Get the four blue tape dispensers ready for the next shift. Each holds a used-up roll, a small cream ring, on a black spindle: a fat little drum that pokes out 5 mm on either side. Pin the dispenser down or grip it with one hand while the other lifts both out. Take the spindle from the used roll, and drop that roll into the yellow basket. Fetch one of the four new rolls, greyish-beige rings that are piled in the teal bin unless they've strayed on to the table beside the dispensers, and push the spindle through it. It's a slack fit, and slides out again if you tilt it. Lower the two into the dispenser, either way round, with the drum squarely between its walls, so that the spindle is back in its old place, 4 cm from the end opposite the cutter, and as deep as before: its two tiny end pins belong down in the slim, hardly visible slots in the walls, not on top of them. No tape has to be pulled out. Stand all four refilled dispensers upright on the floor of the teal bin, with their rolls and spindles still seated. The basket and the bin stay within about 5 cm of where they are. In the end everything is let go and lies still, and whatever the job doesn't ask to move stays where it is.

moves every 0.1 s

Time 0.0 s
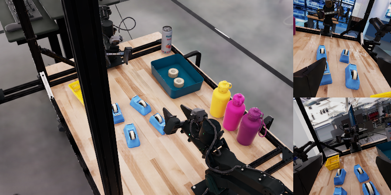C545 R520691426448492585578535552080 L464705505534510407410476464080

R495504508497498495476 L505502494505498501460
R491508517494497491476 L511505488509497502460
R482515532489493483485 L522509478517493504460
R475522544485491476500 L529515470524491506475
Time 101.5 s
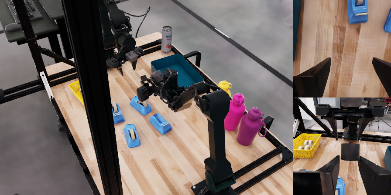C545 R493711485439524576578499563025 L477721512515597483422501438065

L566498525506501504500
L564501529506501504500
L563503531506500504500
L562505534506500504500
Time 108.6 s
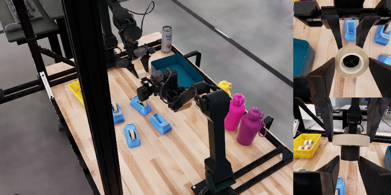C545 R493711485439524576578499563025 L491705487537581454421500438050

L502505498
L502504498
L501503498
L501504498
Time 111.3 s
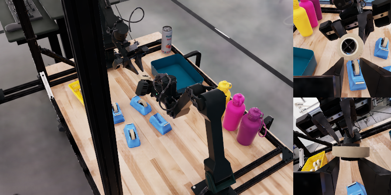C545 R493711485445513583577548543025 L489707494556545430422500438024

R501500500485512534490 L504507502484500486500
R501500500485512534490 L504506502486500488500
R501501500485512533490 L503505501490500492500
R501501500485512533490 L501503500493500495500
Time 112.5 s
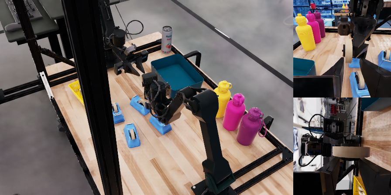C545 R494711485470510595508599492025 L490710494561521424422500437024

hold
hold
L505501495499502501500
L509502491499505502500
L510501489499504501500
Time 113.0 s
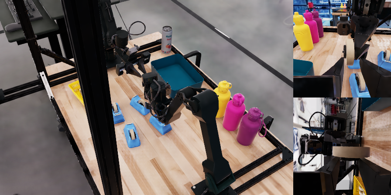C545 R494711485470510595508599492025 L493710492558522422420498440024

L508501489
L505500494499500500481
L502499498499500500481
L500499500500500500490
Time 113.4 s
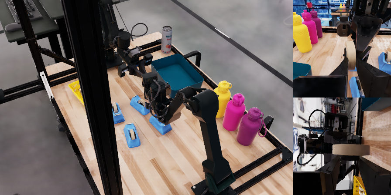C545 R494711485470510595508599492025 L495711490558521421420498440012

L500500500500500500494
L500500499500500500494
L499501499500500500494
hold
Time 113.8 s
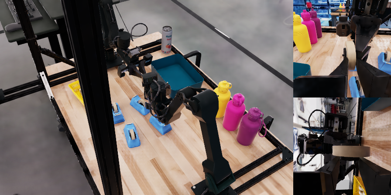C545 R494711485470510595508599492025 L494711490558521421420498441012

hold
hold
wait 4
R500500500500501500515
R500500500500501501515
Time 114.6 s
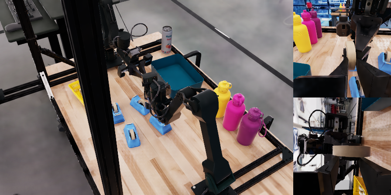C545 R494711485470510595508599492032 L494711490558521421420498440012

R500500500500500500512
hold
hold
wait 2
R502499492
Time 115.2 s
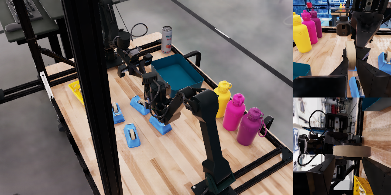C545 R494711485470510595508599492039 L494711490558521421420498440012

R505499484
R511494473502496490512
R516489467503492481512
R521485460504487470508 L503502494504501503490
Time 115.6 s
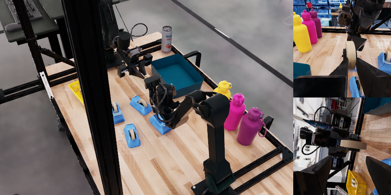C545 R499707474465513593525597496050 L494711489558522421420498440012

R524483455505484464500 L506505487508501507490
R526486453505483461500 L510508477513501512490
R526491453505484462500 L511512471517501515490
R526501453505484462500 L513514468519502515490
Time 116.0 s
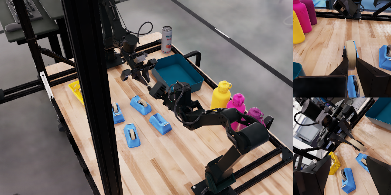C545 R509701456454529584569571513051 L498715480551546428419497441012

R527509453505484462500 L513516467519502515490
R527518453505483461500 L513517467516502514490
R527525453505483461500 L512519469515501513490
R524528457505485465500 L512519470513501511490
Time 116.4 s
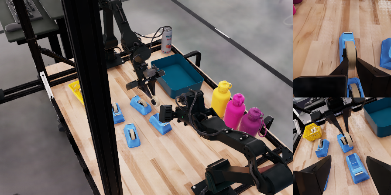C545 R520708437455548576589526537051 L503722467538570440418495442012

R522526462504486469500 L511518471512501510490
R516518473503490478500 L509516476509501508490
R511512482502494486500 L507512481507501506490
R505506492501497494500 L503507490504500503490
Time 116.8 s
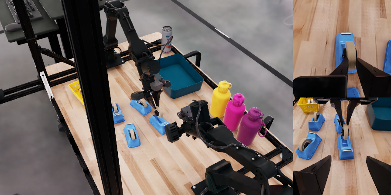C545 R525714427460556572587501548051 L506728459531580448418495443012

R502502497 L501502497
hold
hold
hold
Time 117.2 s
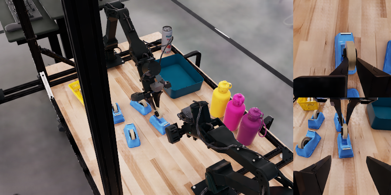C545 R526715426460557572587499549051 L506728458530581449418494442012

hold
L501501500
L502503500500499501490
L501504500
L500504500
L500505500
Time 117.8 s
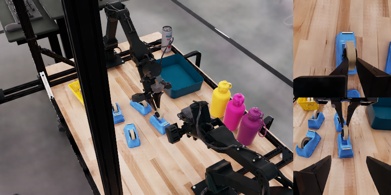C545 R526715426460557572587499549051 L507730458530581450419494441012

L500504500
L500504500
L500505500
L500505500
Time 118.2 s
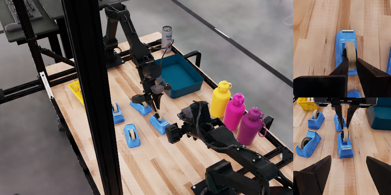C545 R526715426460557572587499549051 L507732458530581450419494441012

L500504500
L500504500
L500504500
L500505500
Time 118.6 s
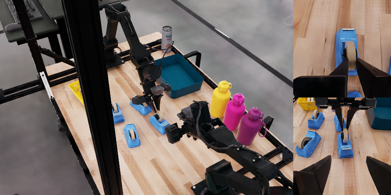C545 R526715426460557572587499549051 L507733458530581450419494441012

L500504500
L500504500
L500504500
L500505500
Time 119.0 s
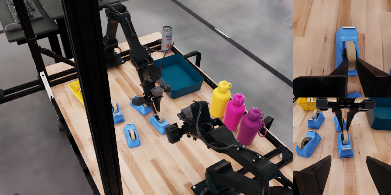C545 R526715426460557572587499549051 L507735458530581450419494441012

L500503500
L500503500
L500504499
L500506500
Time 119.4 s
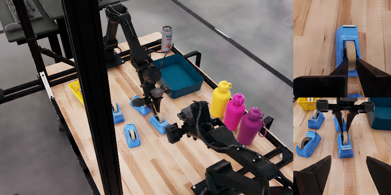C545 R526715426460557572587499549051 L507737458530581450419494441012

L500504500
hold
hold
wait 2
R504499494 L500500500500500500514
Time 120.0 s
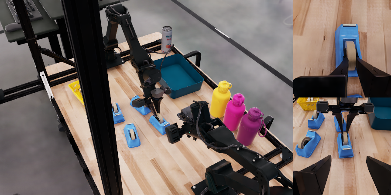C545 R526714426460557572587499549051 L507737458530581450419494441013

R508499488 L500500500500500500512
R512498478 L500492501501500500540
R515497471 L500484502502500501540
R514498475 L505489494511499505536
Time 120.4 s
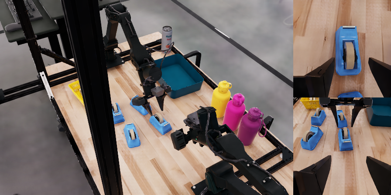C545 R531713417460556572587499549051 L508734457529583452419494441058

R510498482 L510499486520498509517
R505498492 L509504487520499509506
R502500497 L507504491515499507500
R500500500 L504502495507499503500
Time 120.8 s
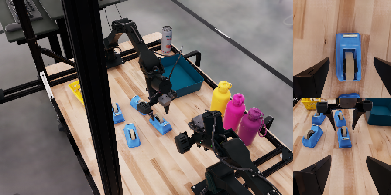C545 R533712414460555573587499549051 L511735453520594474420500439069

L502500499
hold
hold
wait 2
L499508500
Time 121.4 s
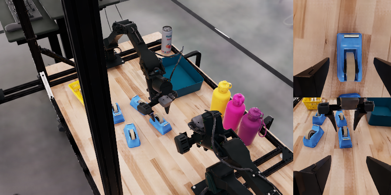C545 R533712414460555573587499549051 L511736453520595475421501439069

L499517500
L500520501
L500519501
L500510500500500500465
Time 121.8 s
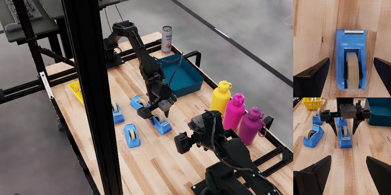C545 R533712414460555573587499549051 L511743453520595475421501439064

L500503499500500500465
L500500500500500500476
L500500500500500500490
L500500500500500500490
L500499500499500500490
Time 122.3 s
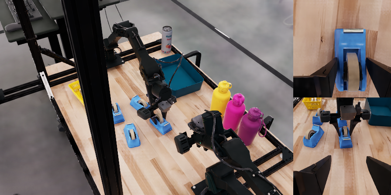C545 R533712414459555573587499549051 L511743453520595475421501439044

L500487500
L499475500
L502457503
L504446507
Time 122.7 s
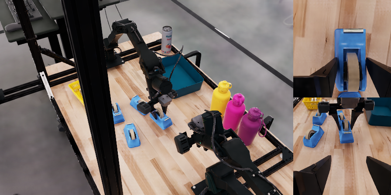C545 R533712414459555573587499549051 L511732454520595475421501439044

L515458528500502500490
L525474547500505499490
L533491560501506499490
L534497561501506499490
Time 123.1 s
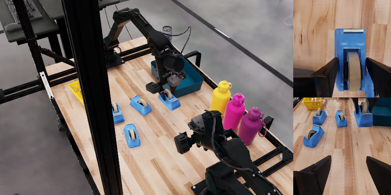C545 R533712414459555573587499549051 L522723473519595475418502443044

L534499562500505500490
L534500563500505499490
L534500563500506499490
L533500562501506499490
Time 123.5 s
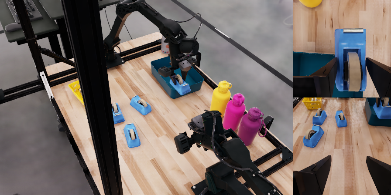C545 R533712414459555573587499549051 L536723498517595474414502450044

L533498560500506499490
L531499559501505500490
L525498545500504500490
L517499531500503500490
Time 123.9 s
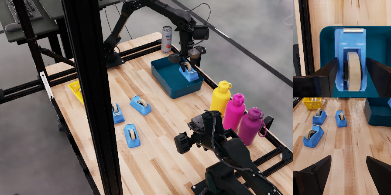C545 R533712414459555573587499549051 L547722519515595473411501455044

L508500513
L503499504
hold
hold
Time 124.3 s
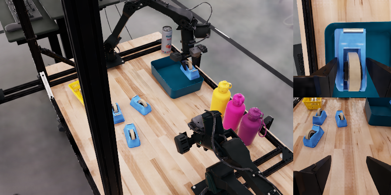C545 R533712414459555573587499549051 L548723521514595473410501457044

hold
L497508498
L494517496500499500490
L495529497
L499537499
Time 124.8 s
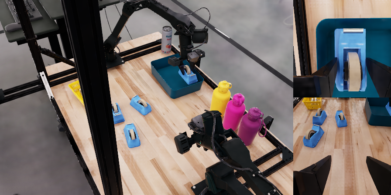C545 R533712414459555573587499549051 L546731519515595473410501455044

L500536500
L500532500
L501521500
L501515500
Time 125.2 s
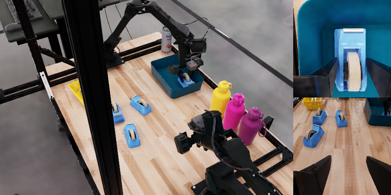C545 R533712414459555573587499549051 L546742520515595473411501455044

L500506500
L499502500
hold
hold
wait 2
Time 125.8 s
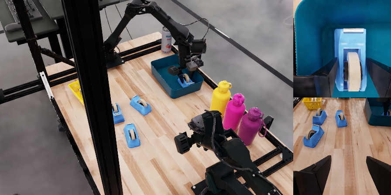C545 R533712414459555573587499549051 L547743520515595473411501455044

L500501500500500500514
L500501500500500500509
L500500500500500500506
hold
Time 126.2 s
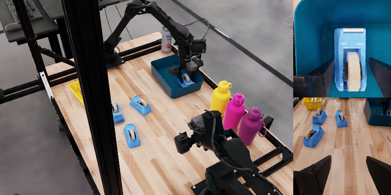C545 R533712414459555573587499549051 L547743520515595473411501455053

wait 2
L500489500
L500478500
L500459500
L499447500
